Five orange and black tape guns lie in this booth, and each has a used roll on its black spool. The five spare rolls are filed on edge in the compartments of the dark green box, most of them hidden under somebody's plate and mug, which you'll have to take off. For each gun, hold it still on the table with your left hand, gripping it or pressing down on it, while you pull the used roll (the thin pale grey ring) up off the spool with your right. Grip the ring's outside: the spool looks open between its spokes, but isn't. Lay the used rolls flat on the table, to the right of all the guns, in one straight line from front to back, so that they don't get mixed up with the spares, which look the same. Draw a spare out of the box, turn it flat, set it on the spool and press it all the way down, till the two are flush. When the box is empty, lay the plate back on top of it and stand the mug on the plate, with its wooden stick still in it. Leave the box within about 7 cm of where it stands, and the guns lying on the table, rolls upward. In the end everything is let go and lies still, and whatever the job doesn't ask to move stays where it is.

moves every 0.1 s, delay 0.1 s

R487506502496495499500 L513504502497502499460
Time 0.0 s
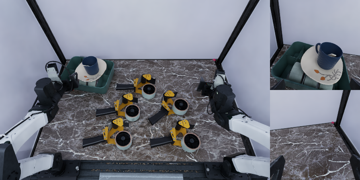C555 R595665380516519597599501483095 L412659385507524597597477499095

R474511504491491498500 L527508505494503499460
R463516506488487496500 L539511507492505498460
R453514507486484496500 L543509510491505498460
R451512508487483496500 L539506510492503497460
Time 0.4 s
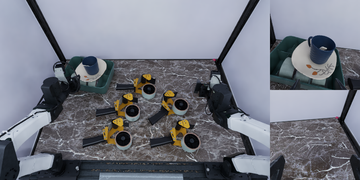C555 R590670380510527596599498490095 L421663385513531594597477494042

R452513507486483496500 L537506510492502497473
R453514506486483495500 L537507510491502497491
R452516505485483495500 L538508510491502497500
R452515504485483495500 L538507510491502497500
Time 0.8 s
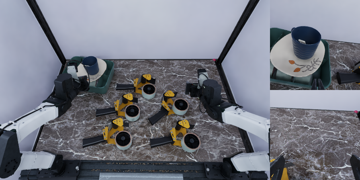C555 R577675383497540591600495506095 L434667388519540590596475491002

R452515504486482495500 L539508509491502497500
R452515503486482495500 L539508509490502497500
R452516503486482495500 L539508509490502497500
R451515503485482495500 L539508509490502497500
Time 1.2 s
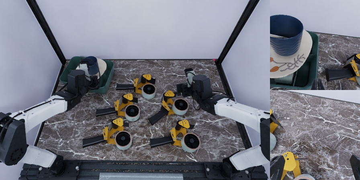C555 R564680385485554583597494522095 L448671390524548584595472489002

R452515502485482495500 L540509508490503497500
R452515501485482495500 L540510507490503498500
R452516499485481495500 L541511507490503498500
R452516498485481495500 L542510506490503497500
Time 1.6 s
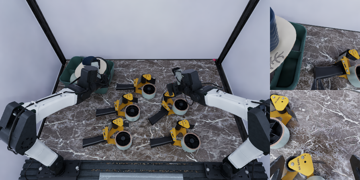C555 R551686387475566571593495537095 L460674392529556578594470487002

R452516498486482495500 L542511506490504497500
R452515497486483495500 L542511506490504497500
R452515497487483496500 L542510506489504497500
R453514496487484496500 L544511505489505497500
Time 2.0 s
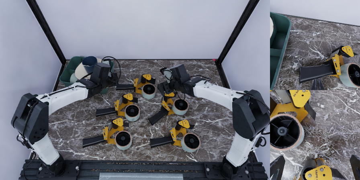C555 R538691390468576557586498551095 L473678395532563571594467487002

R454513496488485496500 L545512504489505497500
R455512495489486496500 L544514502489506497500
R458511494490487496500 L540514501489505497500
R467509492492490497500 L531511499491504497500
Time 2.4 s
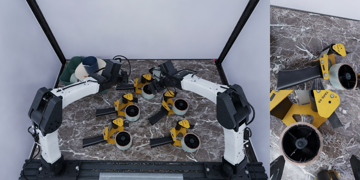C555 R525695392464582545579502561095 L486682398536568564592465485002

R479505491494493497500 L525510498492503498500
R489502490496495498500 L521508498494503498500
R493498492498496499500 L520507499495503498500
R493496495500496500500 L519507499496503498500
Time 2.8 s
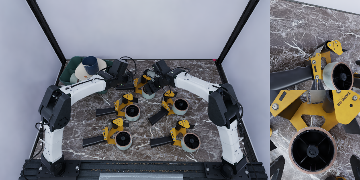C555 R521698391464585538577504564095 L492686399538572558592463486002

R492495496500496500500 L517505498496502498500
R492495497501497500500 L514502498497502498500
R493495497 L511501498498502498500
R494498497 L509503498
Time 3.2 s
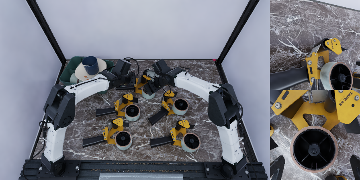C555 R520697390464586537575504565095 L496689399539573556591462486002

R497500498 L508505499
L508507499
L508505499
L508502499
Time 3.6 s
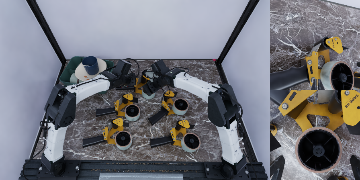C555 R519697389463585537574504567095 L496691398539574555592462486002

L508500499
L508499499
L507500500
L505500500
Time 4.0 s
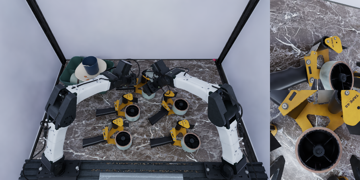C555 R519697389463585537574504567095 L497691398540574554591462485002

L503499501
L501498501
L500497501
L500498501
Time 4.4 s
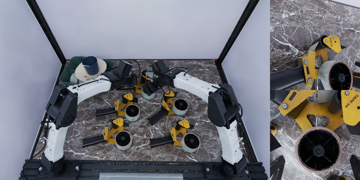C555 R519697389463585537574504567095 L498691398541574554591461485002

L500498501
L500498501
L500498501
L500498501
hold
L500498501
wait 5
R500504505 L500504502
R500508509 L501508504
R500508509 L501514504
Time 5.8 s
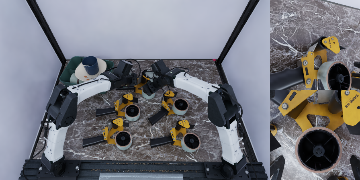C555 R518697390463585536574504567095 L498691398541573554591460485002

R499505507 L500519504
R498509504 L500520502
R498513504 L499521501
R498515504 L497519499
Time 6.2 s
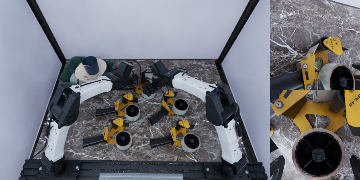C555 R518700391463586536574504567095 L499694400542573555590460484002

R500523501 L496517498
R502526498 L496513498
R503527497 L496511498
R503524497 L496511498
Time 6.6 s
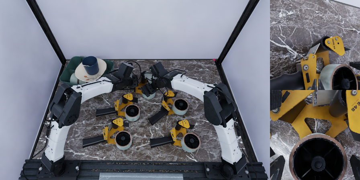C555 R517703392462585538574503567095 L499696400542572555590460484002

R502519497 L496510498
R502514497 L497507499
R503511497 L499503499
R503510497
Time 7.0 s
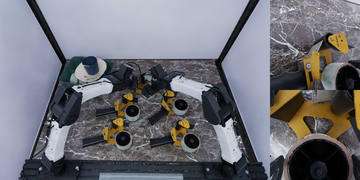C555 R517706392462584538574503567095 L499698399541573554590460484002

R504511496
R504510496
R502507497 L499502499
R501503499499500500473 L499503499
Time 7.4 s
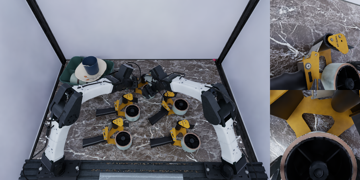C555 R517708391463585537574503567095 L499698399542573555590460484002

R500500500499500500473 L500505498
R500499500500500500483 L499508497498500502500
R500499500500500500483 L498511496497500502500
R500499500500500500483 L497512496496500503500
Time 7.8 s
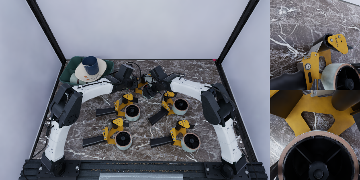C555 R518709391463585537574504567085 L499698399542572555590460484002

L496512496496499503500
L497512496496500503500
L497512496496500503500
L496512496496500503500
L497512496496500503500
L497512496496500503500
L497512496496500503500
L497512495496500503500
L496511495496500503500
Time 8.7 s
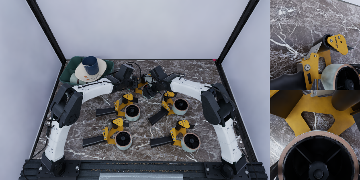C555 R518709391463585537574504567085 L499698400542572555590460484002

L496511495496500503500
R500490501 L496511495497499502500
R501480501 L496511495497500502500
R501465501 L496511495497500502500
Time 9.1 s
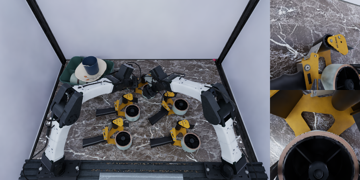C555 R518709391463585537574504567085 L499698400542573555590460484002

R502451501 L496511495497500503500
R502453501 L496511495497500503500
R502446501 L496510495497499503500
R501439501503500502490 L495510496497499502500
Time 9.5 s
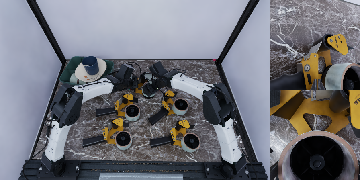C555 R518703391465587534575504567085 L500698400542573554590460484002

R501440501503500502490 L495510496497499502500
R501450501503500502490 L495510496498499502500
R502464498503500502490 L496510496498499502500
R503473497 L496510496498499502500
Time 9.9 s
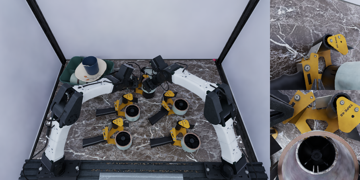C555 R518694392465587534575504567085 L500698400542573554590460484002

R502474498503500502490 L495510496497499502500
R514471505504503502490 L495510496497499502500
R527469511504506502490 L496510496497499502500
R536469515504508502490 L496495496498499502500
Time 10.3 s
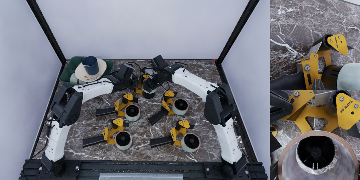C555 R519693392465587534575504566085 L500698400542573554590460484002

R540475516503509501490 L496480496498499502500
R532484510502507500490 L495472496498499502500
R529491508501507500490 L496458497
R529493507501507500490 L498445499
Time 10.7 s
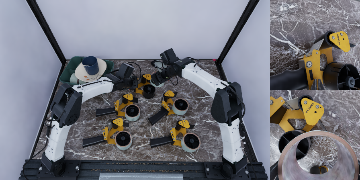C555 R531688399468586539581504558085 L498698398539576551592462486002

R526491507502507500490 L501437503503500498500
R530487511503509500490 L505439507507500495500
R536485516504511500490 L507444510509500493500
R540486518504513501490 L506453509510499493500
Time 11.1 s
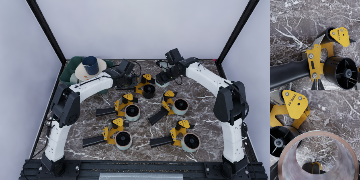C555 R539690400471587539584504554085 L497694396535582545593467488002

R544488519504515500490 L507453511510499492500
R544489519504516500490 L509451513512499491500
R542489520504516500490 L510450514512499491500
R541488520505516501490 L510451514512499491500
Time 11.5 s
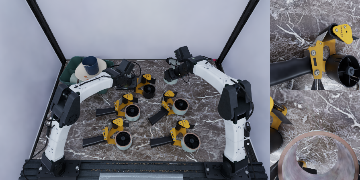C555 R553690405477588542590503543085 L496695395534583544594468489002

R542488521505516501490 L510454513511500491500
R543488522505516500490 L507465510509500493500
R543489522505516500490 L504482506505500496500
R542490522505516500490 L502500502
